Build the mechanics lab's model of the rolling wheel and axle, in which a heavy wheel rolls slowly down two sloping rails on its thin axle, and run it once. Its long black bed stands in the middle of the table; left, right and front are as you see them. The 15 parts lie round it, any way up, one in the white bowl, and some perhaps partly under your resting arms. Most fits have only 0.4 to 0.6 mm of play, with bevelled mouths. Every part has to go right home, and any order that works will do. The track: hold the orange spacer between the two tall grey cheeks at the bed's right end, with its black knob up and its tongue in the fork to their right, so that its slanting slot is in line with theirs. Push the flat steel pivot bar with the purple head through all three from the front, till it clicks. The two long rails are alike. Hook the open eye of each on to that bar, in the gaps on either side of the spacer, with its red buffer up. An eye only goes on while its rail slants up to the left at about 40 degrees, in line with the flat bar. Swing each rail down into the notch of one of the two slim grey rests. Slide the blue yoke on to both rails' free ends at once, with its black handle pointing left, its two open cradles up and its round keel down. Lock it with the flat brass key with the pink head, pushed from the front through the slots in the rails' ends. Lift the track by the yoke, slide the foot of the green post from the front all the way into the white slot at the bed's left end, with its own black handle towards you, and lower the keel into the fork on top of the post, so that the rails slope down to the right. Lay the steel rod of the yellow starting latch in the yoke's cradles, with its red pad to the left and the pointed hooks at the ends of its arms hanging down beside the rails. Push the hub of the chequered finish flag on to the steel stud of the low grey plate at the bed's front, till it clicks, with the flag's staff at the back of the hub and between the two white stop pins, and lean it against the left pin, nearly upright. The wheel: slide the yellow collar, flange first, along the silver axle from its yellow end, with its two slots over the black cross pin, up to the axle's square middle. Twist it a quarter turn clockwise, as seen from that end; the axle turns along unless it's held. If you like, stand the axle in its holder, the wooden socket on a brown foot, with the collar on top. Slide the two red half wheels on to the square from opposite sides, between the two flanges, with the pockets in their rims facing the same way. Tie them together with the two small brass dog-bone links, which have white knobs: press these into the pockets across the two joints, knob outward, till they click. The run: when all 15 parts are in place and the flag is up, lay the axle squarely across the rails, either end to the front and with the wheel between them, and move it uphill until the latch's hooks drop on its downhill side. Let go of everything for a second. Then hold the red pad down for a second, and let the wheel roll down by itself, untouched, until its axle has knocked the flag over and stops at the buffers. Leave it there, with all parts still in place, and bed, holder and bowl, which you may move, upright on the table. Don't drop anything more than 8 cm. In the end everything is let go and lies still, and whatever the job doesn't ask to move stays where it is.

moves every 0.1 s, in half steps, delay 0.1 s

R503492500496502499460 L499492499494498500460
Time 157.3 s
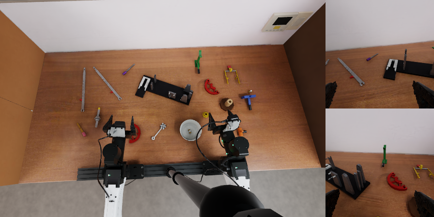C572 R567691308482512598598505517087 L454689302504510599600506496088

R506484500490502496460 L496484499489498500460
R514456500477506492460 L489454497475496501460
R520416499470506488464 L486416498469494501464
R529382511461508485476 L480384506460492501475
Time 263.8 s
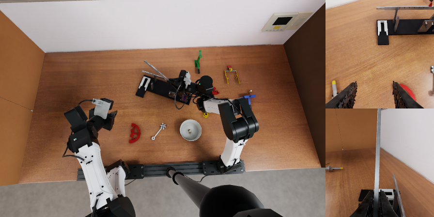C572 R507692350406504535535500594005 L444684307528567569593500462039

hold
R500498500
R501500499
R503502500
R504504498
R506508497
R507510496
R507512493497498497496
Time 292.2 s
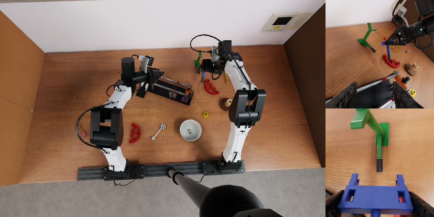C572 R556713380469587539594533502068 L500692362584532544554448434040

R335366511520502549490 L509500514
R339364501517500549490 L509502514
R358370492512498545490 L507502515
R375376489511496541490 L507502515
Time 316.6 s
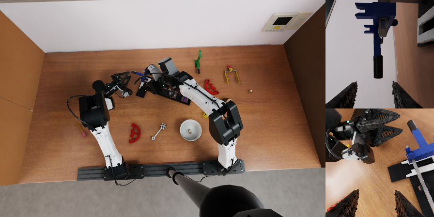C572 R480699344427567515553541574040 L451712369571504571505599490039

L362470488435440449500
L351474480433428445500
L350486460433422440500
L351496444435418438500
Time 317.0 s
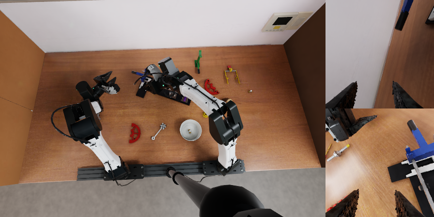C572 R480699344427567515553541574040 L427707365545519587538584462039

L361506423437414435500
L369512406440410438500
L384520384445408439500
L393524371449406441500
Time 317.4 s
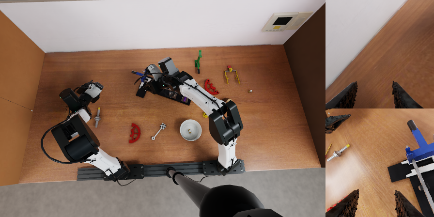C572 R480699344427567515553541574040 L406708348513543590578551465039

L411530358453404442500
L425534349455404443500
L449536341458406449500
L462536337459406453500
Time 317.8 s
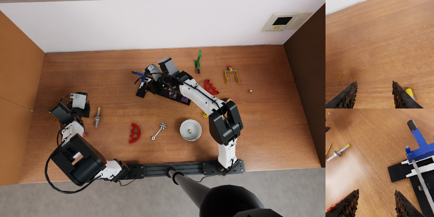C572 R480699344427567515553541574040 L395711322488566574598518500039

L480536335461408457500
L491536335462408461500
L505538350467416468500
L509538365471422472500
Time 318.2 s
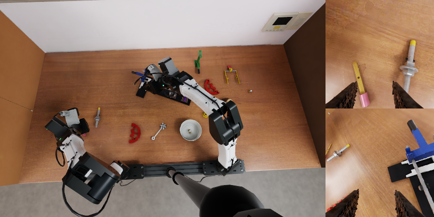C572 R480699344427567515553541574040 L395715294476584548591502542039

L502554419480446481500
L492566465487466488500
L491562492491482492500
L498556496491490489500
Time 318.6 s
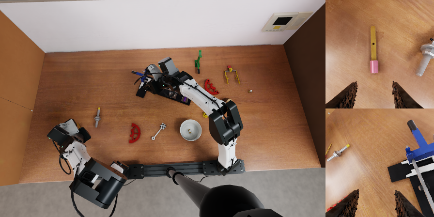C572 R480699344427567515553541574040 L395722285471588537579501561039

L503538497494494492500
L504528498496496493500
L506522500494498494500
L506522500494498494500
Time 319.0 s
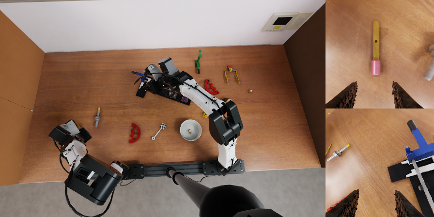C572 R480699344427567515553541574040 L394724285471589535578500562039

L506522500496498493500
L506522500496498493500
L506516500
L501508501
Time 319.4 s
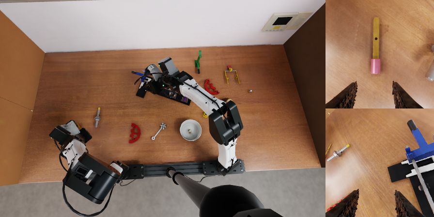C572 R480699344427567515553541574040 L395726284473590534577499563039

L501504501
hold
hold
hold
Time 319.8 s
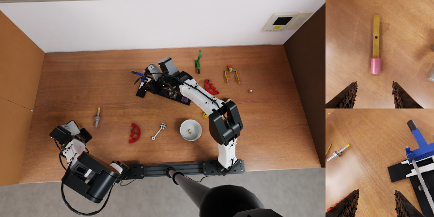C572 R480699344427567515553541574040 L395726285474591533577499564039

L499504501
L497510503500502500500
L494522506
L493530507499504501500
L497530503
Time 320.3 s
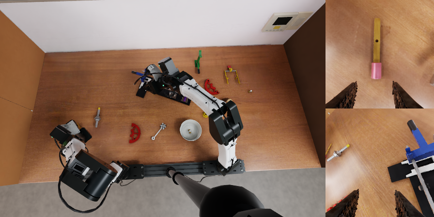C572 R480699344427567515553541574040 L393730286473590534577500563039

L501526501
L500520503
L499520504
L499520501
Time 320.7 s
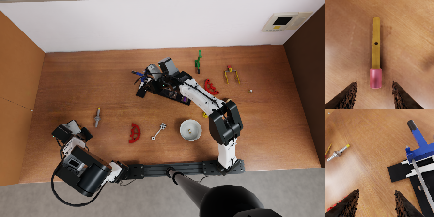C572 R480699344427567515553541574040 L392732287473590534578500563039

L500518500
L501516501
L500516503
L501512501
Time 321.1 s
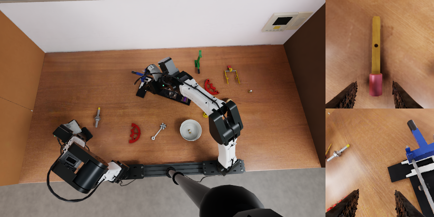C572 R480699344427567515553541574040 L392735288473590534578500563039

L503508497
L503502497
hold
hold
L501502499499500499462
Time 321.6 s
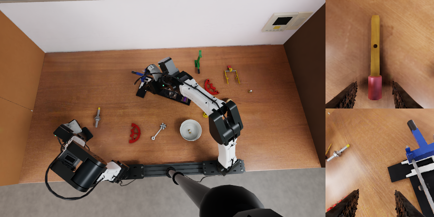C572 R480699344427567515553541574040 L392736288473590534578500562039

L501502499499500499462
L501500499500500500485
L501500499500500500487
L501500499500500500487
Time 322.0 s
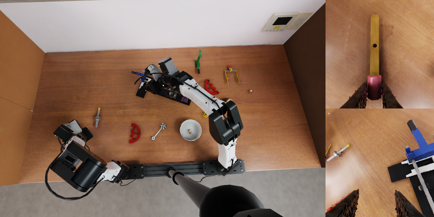C572 R480699344427567515553541574040 L392736288473590534578500562014

L501500499500500500487
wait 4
R504502501504502504500 L501496499
R507502504507502507500 L500490500
R517514491512502514500 L500474500
R523514478518502522500 L500456500
R545506449524502533500 L504434528503510503490
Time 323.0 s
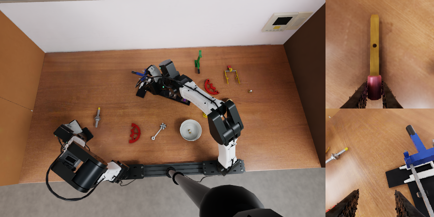C572 R480703345423560521551537578040 L394735286476592532578499562014

R559490429529500542500 L502418559506520508490
R571490399529496542500 L510406600513534512490
R575498381528494540500 L523404621516542515490
R536538410512494525500 L541412622516546512490
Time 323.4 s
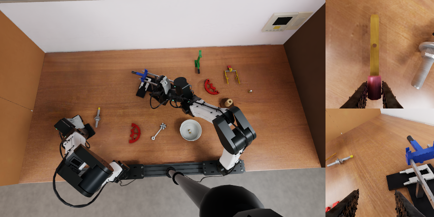C572 R489701334411530534542527586040 L400727295481592533587499550014

R494572451497494511500 L553418616516546509490
R474582484492496503500 L571416614516548507490
R474586487489496497500 L588414619517552505490
R483552492493498499500 L609426620520556505490
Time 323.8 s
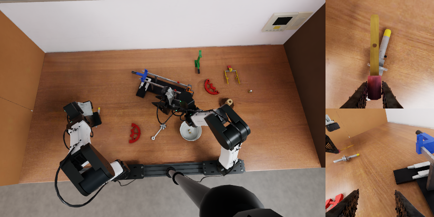C572 R488715328409527531539530587040 L416718313491591540598500521014

R487522499 L622442616521558504490
R489500503 L630464598517556500490
R490492502 L628476591516554498490
R493492502 L614482575514546497490
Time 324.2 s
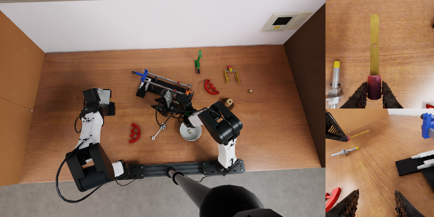C572 R487717328409527531539531587040 L435716325502590544600501494014

R493492502 L603482562514540497490
R493492502 L585478553514532497490
R494492500 L576478550513530498490
R497496500 L563476546511524497490
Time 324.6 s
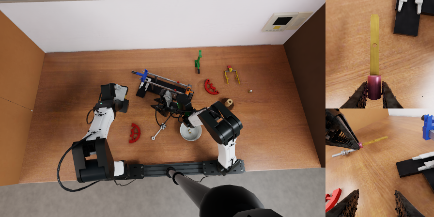C572 R487716328409527531538531587040 L450718329511589544597501475015

L556476545511522497490
L545476546513516495490
L539476546513514495490
L531476546510510495490
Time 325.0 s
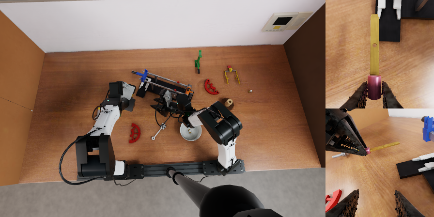C572 R487716328409526531538531587040 L457719332514589544594501467015

L525474549510506495490
L521474548510504495490
L517474543510504495490
L512476539510502495490
